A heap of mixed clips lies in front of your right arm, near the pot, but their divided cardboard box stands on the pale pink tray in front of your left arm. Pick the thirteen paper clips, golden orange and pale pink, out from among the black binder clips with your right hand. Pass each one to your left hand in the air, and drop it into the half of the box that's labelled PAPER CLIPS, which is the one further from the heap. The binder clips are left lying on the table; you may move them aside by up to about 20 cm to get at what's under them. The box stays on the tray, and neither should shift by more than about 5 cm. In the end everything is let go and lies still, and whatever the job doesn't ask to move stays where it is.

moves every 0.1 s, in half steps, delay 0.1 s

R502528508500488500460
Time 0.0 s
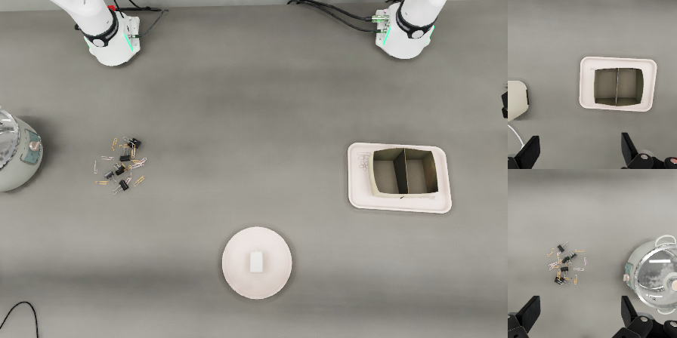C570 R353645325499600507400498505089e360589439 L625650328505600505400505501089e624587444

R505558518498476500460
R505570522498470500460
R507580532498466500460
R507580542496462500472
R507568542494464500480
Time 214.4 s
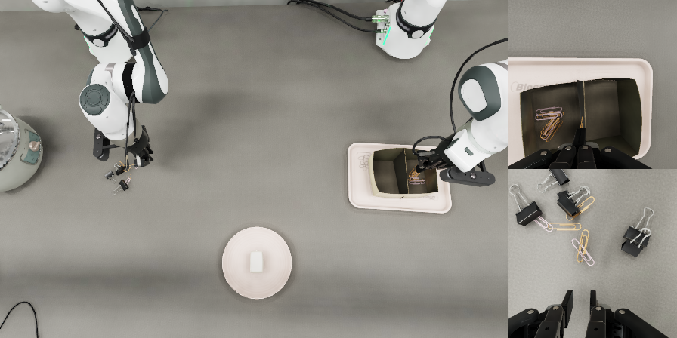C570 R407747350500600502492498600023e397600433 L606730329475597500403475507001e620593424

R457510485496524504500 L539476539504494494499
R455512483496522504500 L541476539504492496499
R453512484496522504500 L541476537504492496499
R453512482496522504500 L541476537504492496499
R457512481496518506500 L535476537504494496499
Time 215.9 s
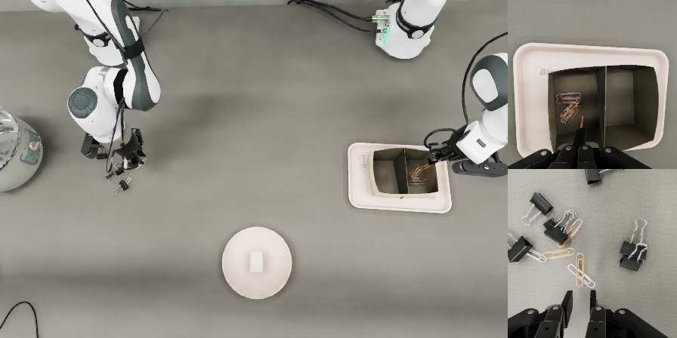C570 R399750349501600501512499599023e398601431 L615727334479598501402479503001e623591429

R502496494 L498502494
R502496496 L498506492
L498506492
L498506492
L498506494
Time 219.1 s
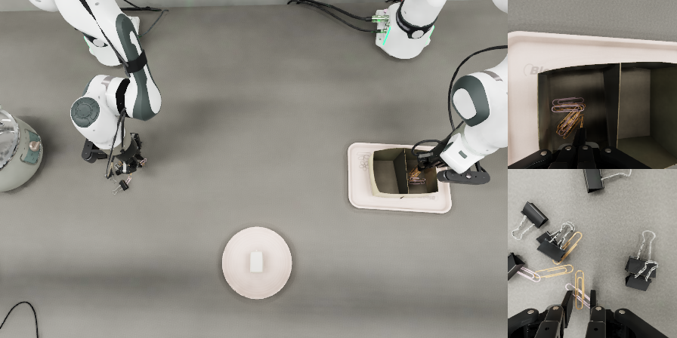C570 R395757349498600503512498599023e400605426 L614743335480598503402480503001e620596418

R510512496494498496500 L504510502
R508512496496498496500 L504508502
R506510496496498496500 L504506502
R506508494496498494500 L504504502494500502499
R508508496496498494500 L504504502
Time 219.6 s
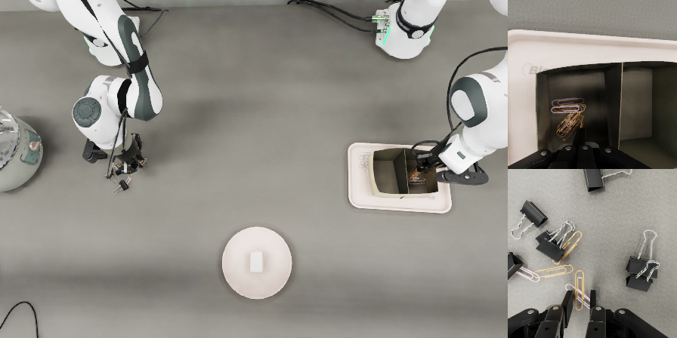C570 R395758349498600502512498599023e401605426 L614744335480598502402480503001e620597417

R508508496496498494500 L506504504
R506506496 L504502506
R504504498 L504500504
hold
hold
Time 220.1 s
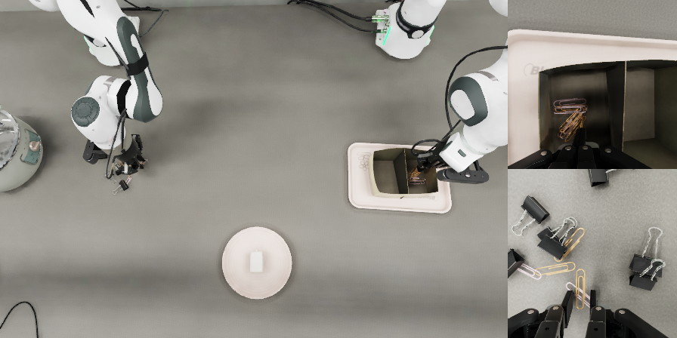C570 R396758348500600501511499599023e401605425 L615745335480598500402480503001e620597417

L498496500
L498496500
L498496500
L498496500
L500496500
L500496500
L500496500
L500496500
R500502502500500500487 L500496500500500502525
R500502502500500500487 L500496500500500502525
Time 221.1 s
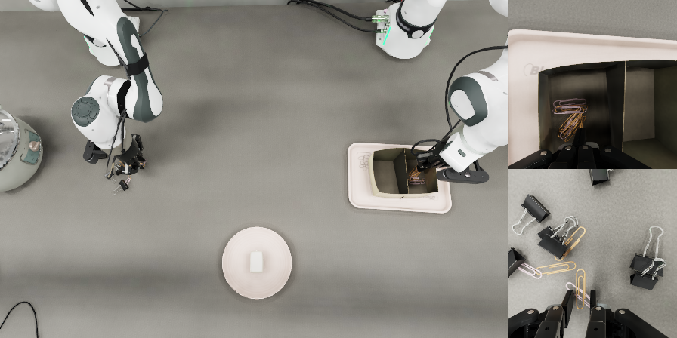C570 R396758348500600500511500599023e401605425 L614745335480598500402480503001e620597417

R500502502500500500487 L500496500500500500524
R498504504 L500496500500502500513
R498504504
R498502504
R498502504
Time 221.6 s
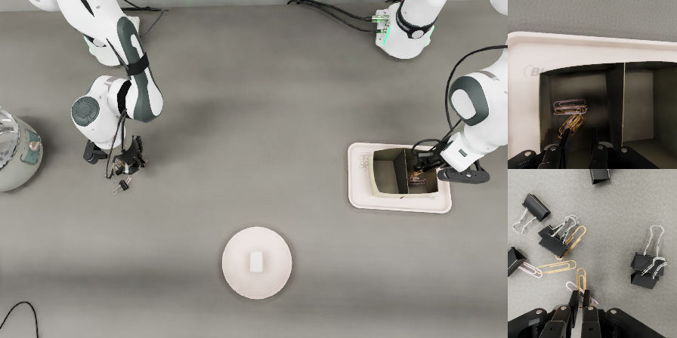C570 R396758348501600500511500599010e401605425 L614745335479598500402479504027e620597417

R498502504
R498502504
R498502504
R498502504
R498498504500500502491 L500486504
R498492504500500502490 L500472504
R498474504500500502491 L500444504
R498458504500500502492 L502420504
R498434504502500502492 L506404504
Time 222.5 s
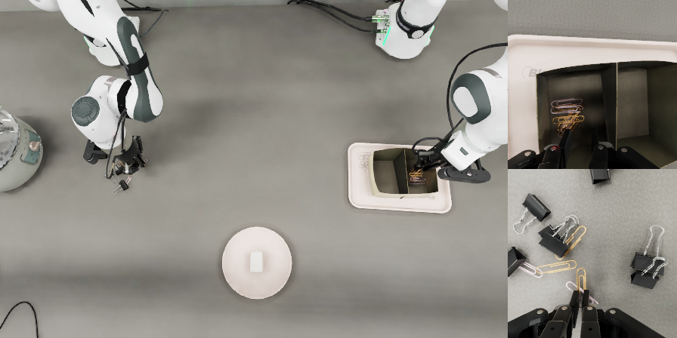C570 R396758348501600500511500599009e401605425 L613741335478598500403478506027e621595420

R498414508502500500492 L508398504502494498500
R502422512 L508426506502494498500
R507438516504504496492 L508458506502494498500
R505458522504504496492 L508488506504494498500
R499470522 L508506506504494496500
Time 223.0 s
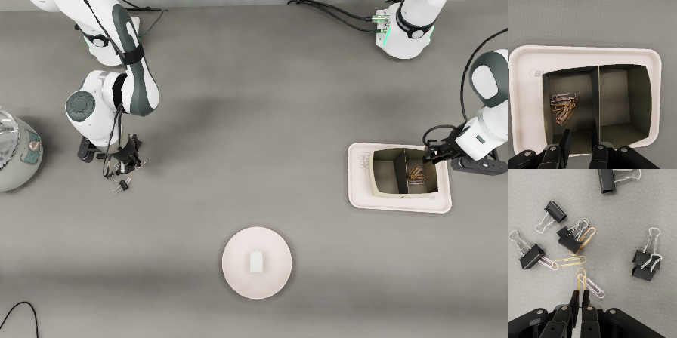C570 R396751346499600499510502599009e399602429 L613726334477597499403477506027e623591430

R497476520 L510510504504494496500
R499476518 L510508502504496496500
R503476516 L508506500502496496500
R506478512 L504504498
R506484506 L500504498
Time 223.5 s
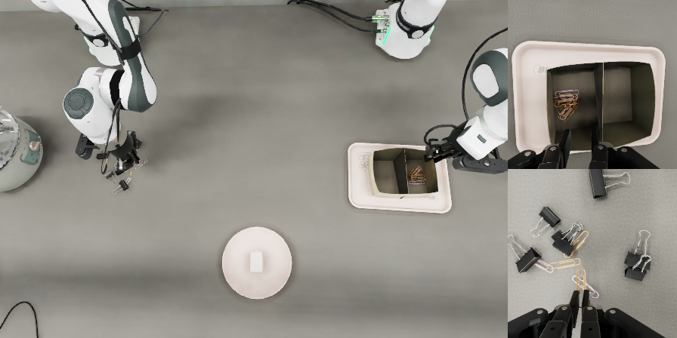C570 R395748348499600500512500599009e397600431 L615726335478598500402478504027e623591431

R504492502 L496504496
L496504496
R498502496 L498504496
R496504494 L500504496
R496504494 L502504496
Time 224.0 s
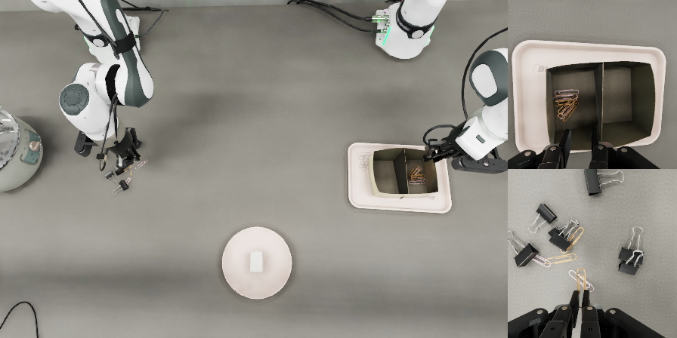C570 R397746349501600500512499599009e394598432 L614726336479598500402479503027e623591431

R496504494 L502504496
R496504494 L502502496
R496504494 L502500494
R496504494 L502500494
R496504494 L500498494
R514502494500484504492 L480498495500500504500
R530498491500468508492 L460496497500500508500
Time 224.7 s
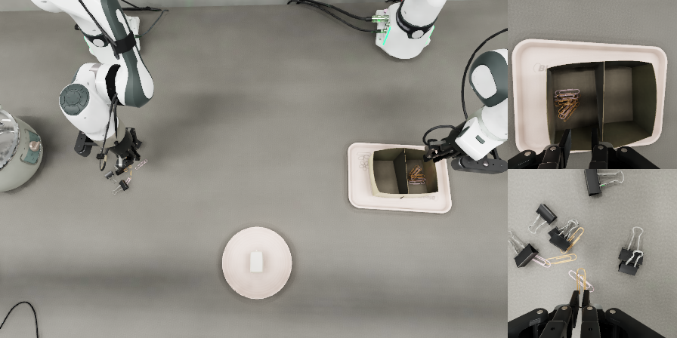C570 R396746349500600501511499599009e394598433 L614727336479598501402479503027e623591430

R548494490500454508492 L442494500500500512500
R562492492500446508492 L426494502501498516500
R564492492498442510492 L420492505501498518500
R562492492498440510492 L418490505501500520500
R562492492498440510492 L420490507501500520500
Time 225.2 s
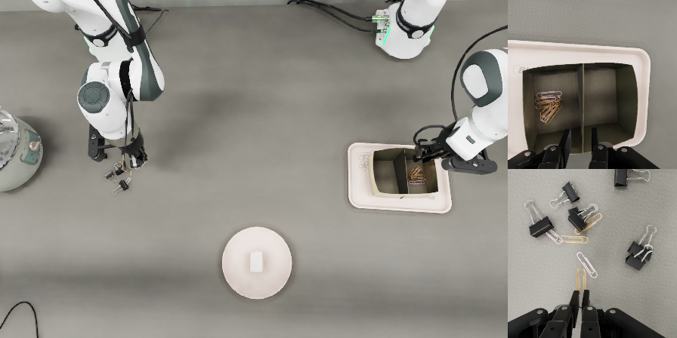C570 R404745348494600499485500599009e396599434 L605726336475597500403474503027e622591430

R560492492498440510492 L422490507501500520500
R560492490498440508492 L422490507501502520500
R560492490498440508492 L422488509501502522500
R560492490496440508492 L420488509501504522500
R560492490494440508492 L420488509501504522500
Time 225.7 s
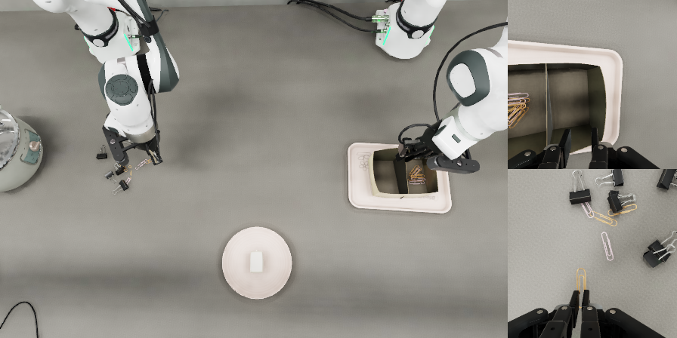C570 R413743347490599495454500589009e398599436 L594725336467594500406467502027e620591430

R562492490494440508492 L420488509501504522500
R564492490492440506492 L420488507501504522500
R564492488492440506492 L420488507501502520500
R564492488492440506492 L420488507501502520500
R564490488492440504492 L418488507501502522500
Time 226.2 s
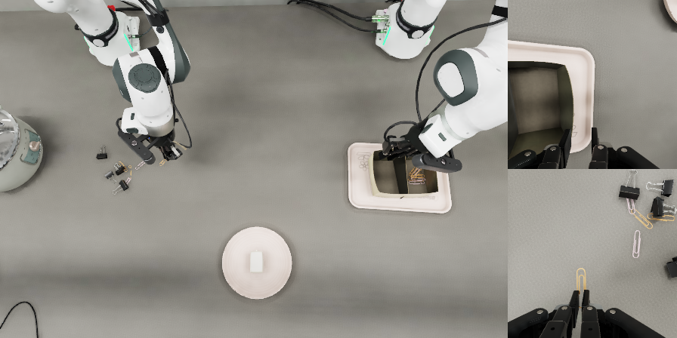C570 R425740346487598486424499565009e400599438 L581724337458591500409458501027e618591430

R564490488490440504492 L418488505501504522500
R564490488490440504492 L420490505501504522500
R564490490490440502492 L420488505501504522500
R566490492490440502492 L420488505501502522500
R566488492490440502492 L420488505501502522500
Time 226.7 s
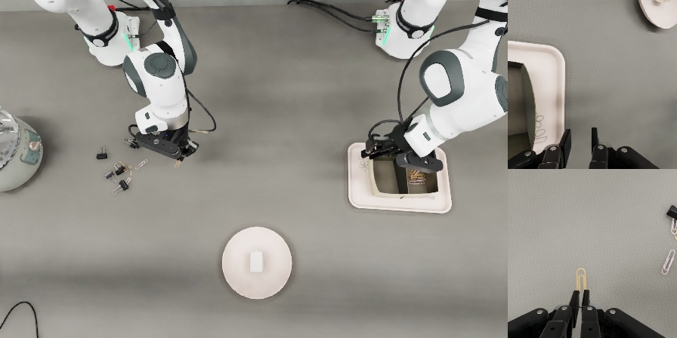C570 R434739345490597478408499538009e401600439 L569723338451587501413451501027e616591429

R564488492490440500492 L420486505501502522500
R564486492490442500492 L420486505499504522500
R562486490490442498492 L420486505499504522500
R562486490492442498492 L420486505499504522500
R562484490492440498492 L420486505499502522500
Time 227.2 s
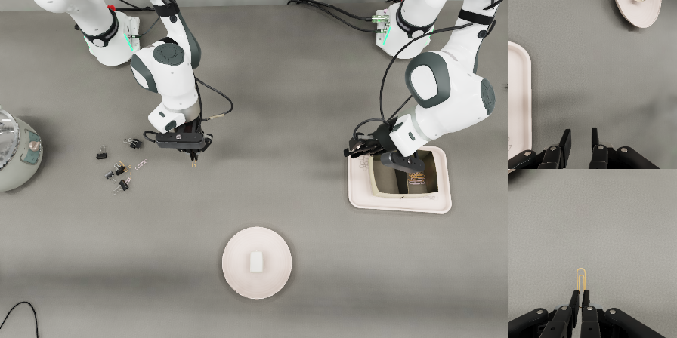C570 R446737344499595468400499501009e401600439 L556722339443582501418443501027e614592427

R562482490490440496492 L420486505501502522500
R562478490490440496492 L420486505499502522500
R562476492490442494492 L420484505499502522500
R562474492492442494492 L420484505499502522500
R562472492492442492492 L420484503499502522500
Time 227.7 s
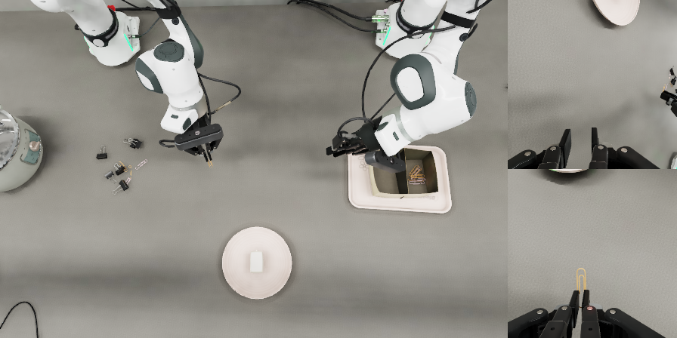C570 R457737343512593465406499466009e400601434 L543720340435576501424435500027e612594426

R562468492492442492492 L420484503499502522500
R562466490490442490492 L420484503499502522500
R560466492490442490492 L420484503499502522500
R562466492492444490492 L420484503499502522500
R562470492492444488492 L420484503499502522500
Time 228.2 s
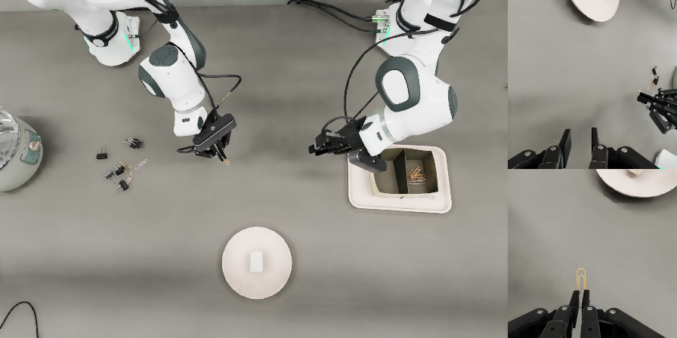C570 R468734342527591468425499434009e394602425 L531719341429570501430429500027e609595423

R564472488492446488492 L420484503499502522500
R566478486494446486492 L420486503499500522500
R567486484494446486492 L420486501497500522500
R571490484496446486492 L420490501497500520500
R571490484496446486492 L420494499497500518500
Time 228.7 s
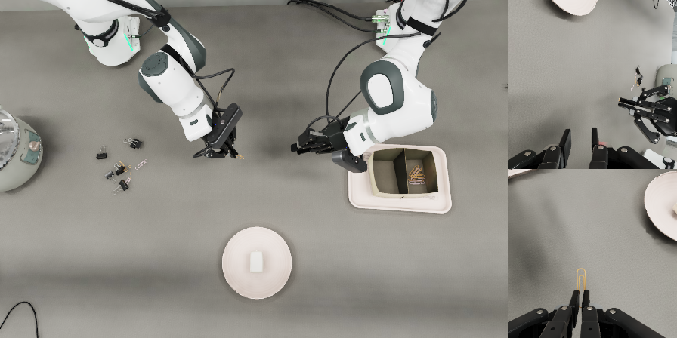C570 R477730342541588476452499412009e384604415 L518718342423564502436423500027e606597420

R558490486498460488492 L442494496496500514500
R556488486498462488492 L448500494496500512500
R552488488498464488492 L454504494496498510500
R552486492498464488492 L454504494496498510500
R542486491498474490492 L462502493496498508500
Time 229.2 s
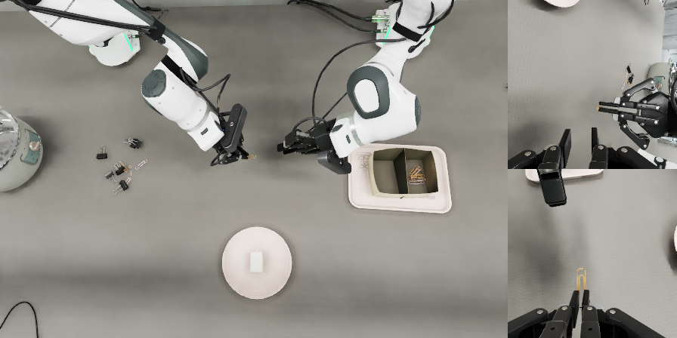C570 R485730341550586487475500403009e377610404 L509719343420560503440420500027e603600417

R538486489500476490492 L466502493496498506500
R534486491500478492492 L470502491494498506500
R534484493500478490492 L470502491494496506500
R534482493500478490492 L470502493494496506500
R532482493500478490492 L470502493496498506500
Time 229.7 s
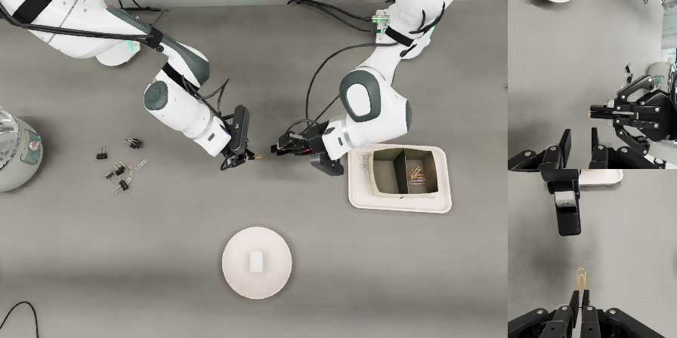C570 R489730341553585493487500401009e374615400 L506721343419559503441419500027e601602415

R532482493500478490492 L472502495496498506500
R528482493498484490492 L476500493496498506500
R524482493498488492492 L480498493496496504500
R520484495500492492492 L484494493494496504500
R516482497500494494492 L486490492494496506500
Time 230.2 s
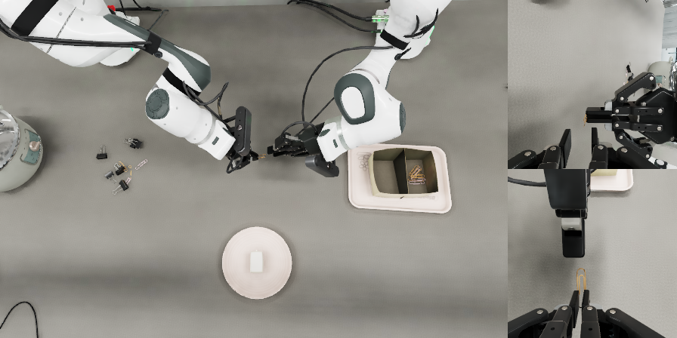C570 R492730341555584498496500400009e372618396 L503724343419559504441419500027e599604413

R516482495500494494492 L486488494494498506500
R514482496500494494492 L488488494496498506500
R512484496500494494492 L490492496
R506490498 L496494496
R504498500 L500498496
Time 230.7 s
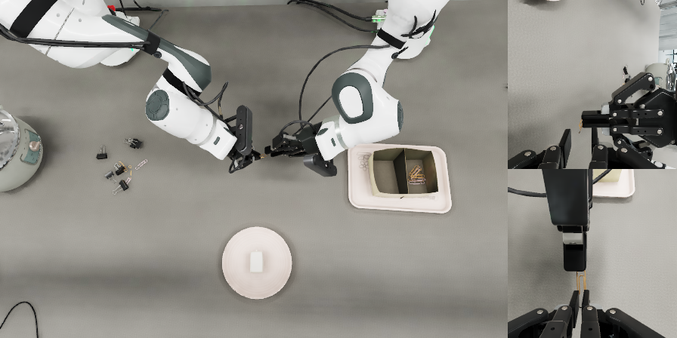C570 R494728340557582499499500400008e372619395 L501723343418558502442418501027e599604413

L504498496
R502502504 L504500496
hold
hold
hold
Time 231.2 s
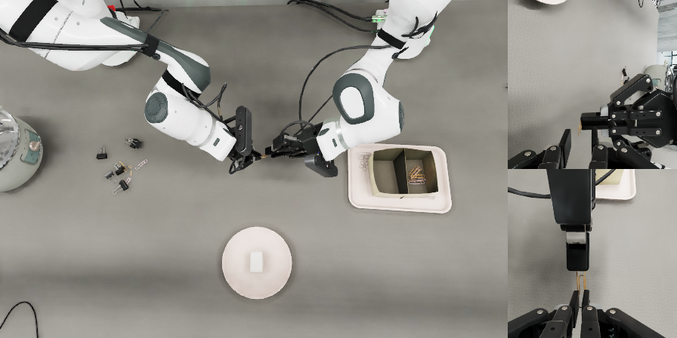C570 R494728340558582500499500400008e371620395 L501722342418557501443418501027e600604413

L498500504
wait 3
L494504500
L486510500
L482514501
L480516501
L482514499
L486512498
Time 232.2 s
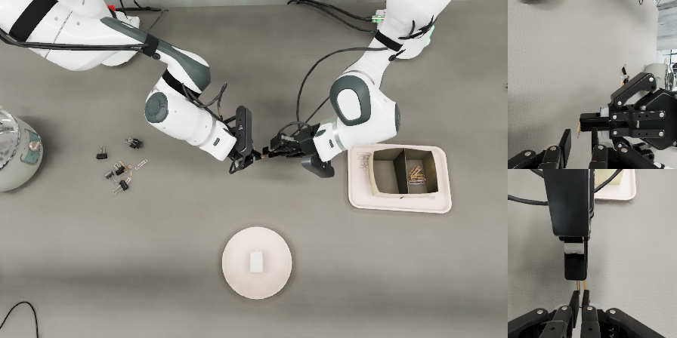C570 R494728340558582500499500400008e371620395 L500724342418557502443418501027e599605411

L490508498498498498474
L494504498498498498474
L496504498498498498475
L498502498498498496490
L496498500
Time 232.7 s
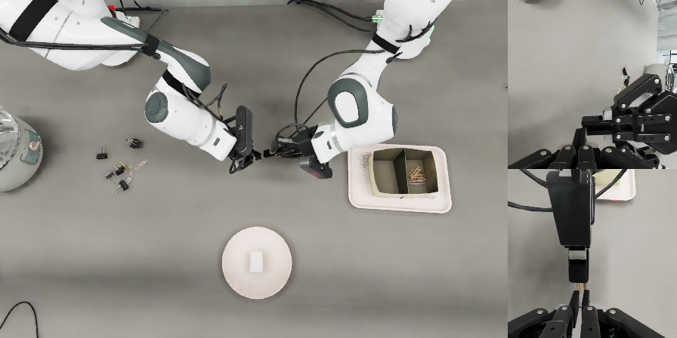C570 R494728340558582500499501400009e371620395 L498725342417556502444417501002e598606410

L496500500
L496498500
L496498502
hold
hold
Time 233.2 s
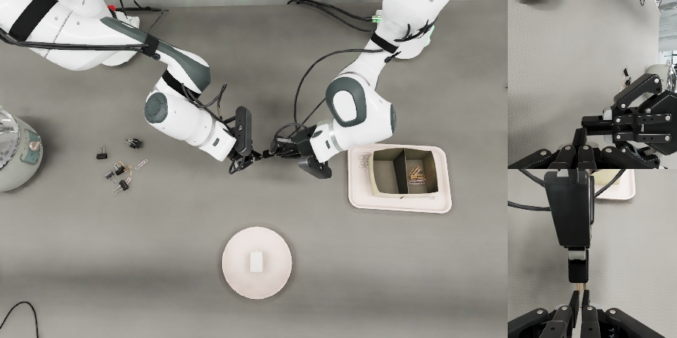C570 R494728340557582500499500400009e371620395 L498725342418557501443418501002e598606410

hold
R502498502500502500520
R502498502500502500520
R496502500500502500520 L508492502
R490506500500502500510 L518488499
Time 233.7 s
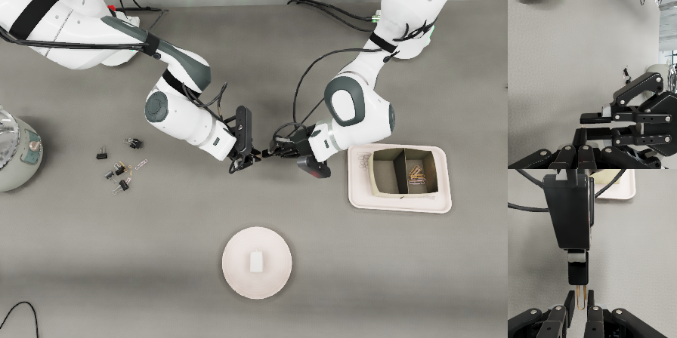C570 R494728340557582500499500400018e371619395 L497725342418558501442418502002e597606411

R458514497500496506500 L554490496502498496498
R428520498500490510500 L584492493502500490498
R404524501500484514500 L608494498501500484498
R414518501498486512500 L594494509504502486498
R412514505498484512500 L599492515503502484498
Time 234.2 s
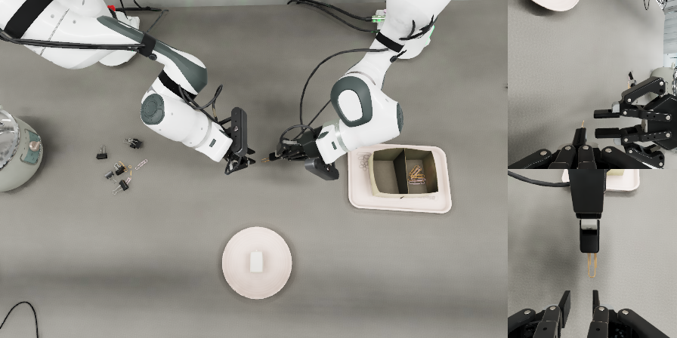C570 R488730340554584502502500400028e369618396 L504725339421561499439421502002e599604412

R412512511498482514500 L605494519503504484498
R404514513499478516500 L619498516503504480498
R422510511498482512500 L599498517504504486498
R418512509496482512500 L601498517505504484498
R412514509496480514500 L605498519505504484498
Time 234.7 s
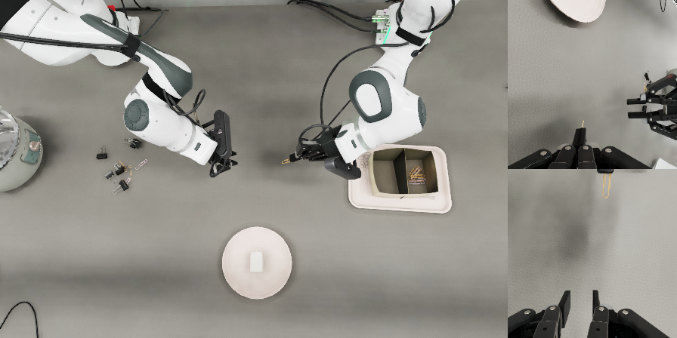C570 R475732340548588506510501400028e364615398 L518725338426568498432426502002e603600416

R400518509495476516500 L615500518505504482498
R420512507494480512500 L595498519506504486498
R416512507494480514500 L599496523506504486498
R412514509494478514500 L603496523505504484498
R400516509495476516500 L615498522505504482498
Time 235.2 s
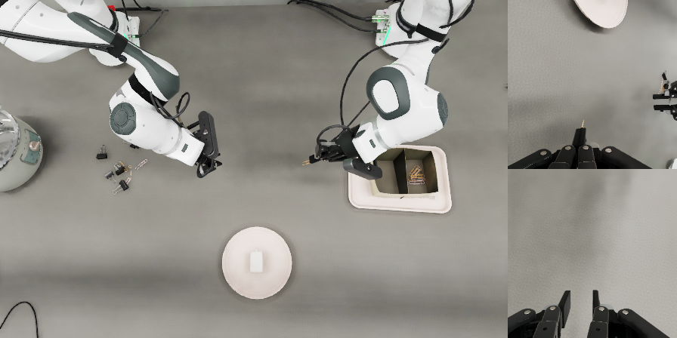C570 R463735341541591509519501402028e359612400 L532725337433574499426433502002e606598419

R418512507494480514500 L593496523506504486498
R416512505492480514500 L597496525506502486498
R412512507492478514500 L601498525505504484498
R400514507493476516500 L613500524505504482498
R418512507494480514500 L593498523506502486498
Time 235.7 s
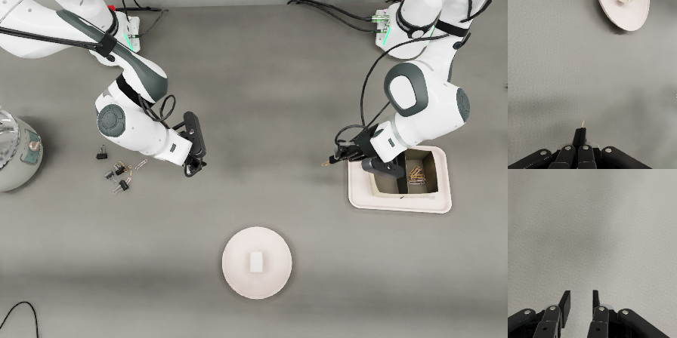C570 R450737342534594511528501404028e356610403 L547726336441580498420441503002e610595422

R414512505492480514500 L597496525506502486498
R410514507493478516500 L601498525507504484498
R400516507491476518500 L613498524507504482498
R416512505492480514500 L591498525508502486498
R412514505492480514500 L595498525506502486498
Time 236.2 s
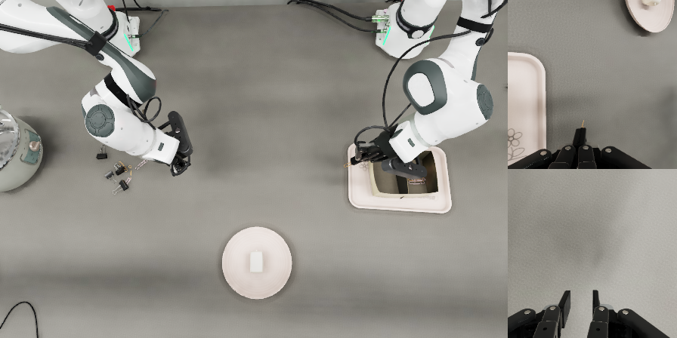C570 R437739342526596511536501407028e353607406 L562726335448586498414448503002e613594424

R406516505491478516500 L599498527505502484498
R394518506491476518500 L613500526505504480498
R412516503493480516500 L591498527505502484498
R410514503491478516500 L593498527506502486498
R406516503491476516500 L597498529507502484498
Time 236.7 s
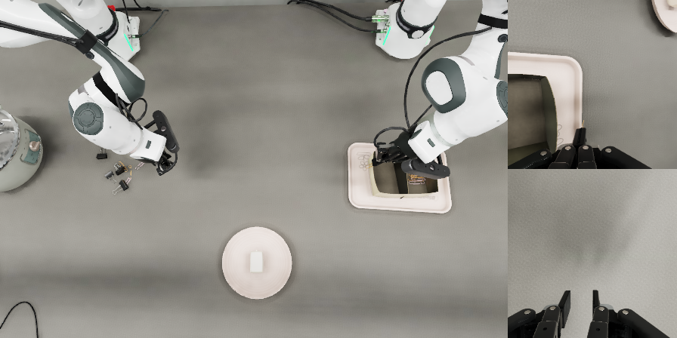C570 R425741343519598510544500410028e351605409 L576726334456590498410456503002e616593426

R394518504489474518500 L613500526507502480498
R412514505490480514500 L591498527508502486498
R412516503490480514500 L593498527506502486498
R410516503488478514500 L597498529505502484498
R406520501488476514500 L605500529505502482498
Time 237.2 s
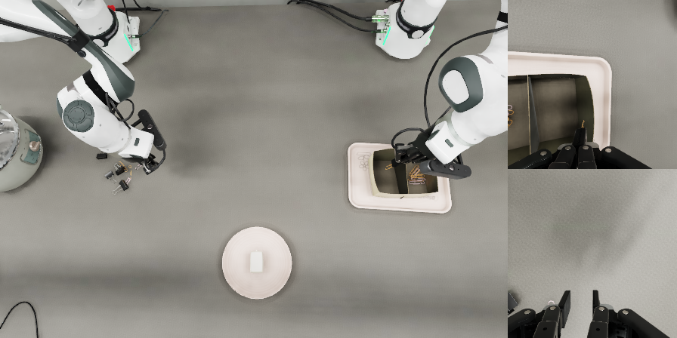C570 R411743343511599508552501415028e350602413 L590727333464593498407464503002e618592427

R420518503488480512500 L589498529505502484498
R428518502490480510500 L581498529506502486498
R438518502490482510500 L573498530506502488498
R442518502492482510500 L569498530506500488498
R448518502492484508500 L565498530506500488498
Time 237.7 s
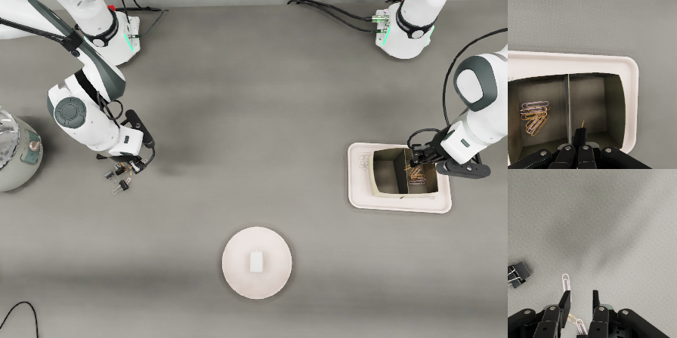C570 R400746344505600504559500419028e349601415 L602727332472596498404472504002e620592428

R454516502492484508500 L557498530506500490498
R460516501492486506500 L551498530506502492498
R462514503494486506500 L547498530506502492498
R464512503494486506500 L545500531506502492498
R466512503494486506500 L545498531506502492498
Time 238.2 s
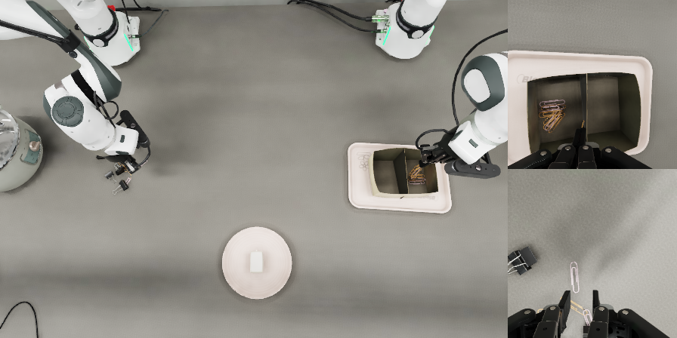C570 R395748344503600502562500421028e349601415 L608727332475597498403476504002e621591428

R466512501494488506500 L545498531506500492498
R472510503494488504500 L539498529506500494498
R476508503496490504500 L535498529506500494498
R480506503496490504500 L529498529506500496498
R482506503496490504500 L527498529506502496498
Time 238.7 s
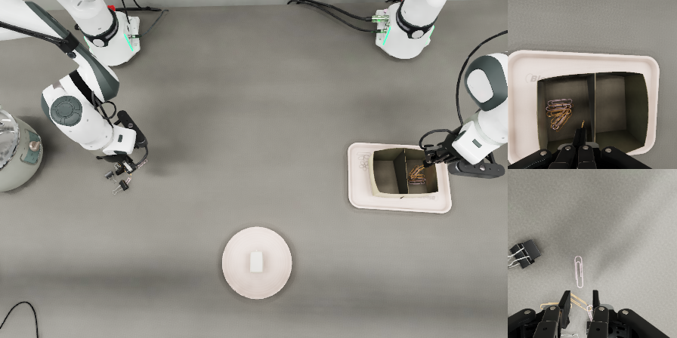C570 R393749344502600501563500422028e349600416 L611727332477597498403477504002e622591428

R482506503496490504500 L527498529506502496498
R482506503496490504500 L527498529506502496499
R484506503498492502500 L523498527506500496498
R490504502 L513496522
R496502500 L502496514
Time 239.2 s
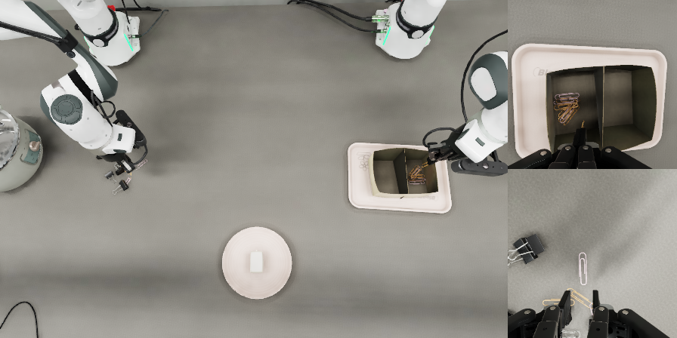C570 R391749344500600500565500424028e348600416 L614727335479598500402479504002e623591429

L494498506
R506500500 L494500500
R506500500 L496502496
R506500500 L500504496
R504500500 L502504496
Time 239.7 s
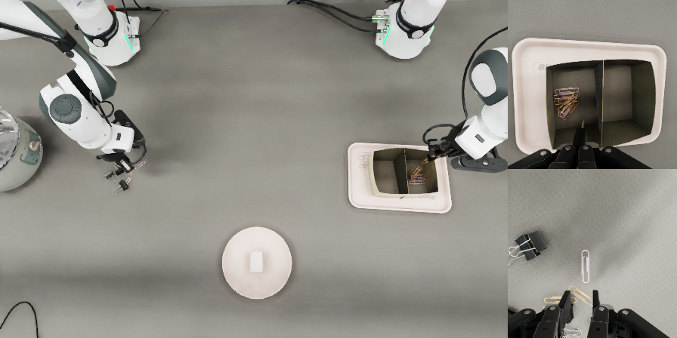C570 R390749344500600500566500425028e348600416 L614726336479598501402479504002e623590431

L502504496
L502504496
L500504496
L500504496
L500504496
L500504496
L500504496
R512518510 L502520494
R523536519 L502538492
R523544519 L502554492
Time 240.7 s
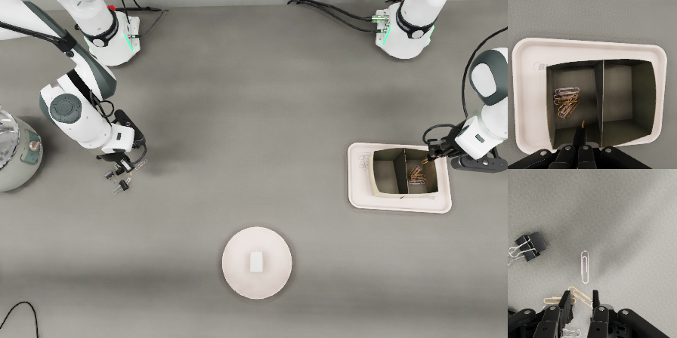C570 R390749344500600500567500425028e348601416 L614727336479598501402479503002e623591430

R520548513 L500564488
R512544504 L498564486
R508536498 L495558484
R506526494 L497542484496502504499
R506520490 L497532482494502504499
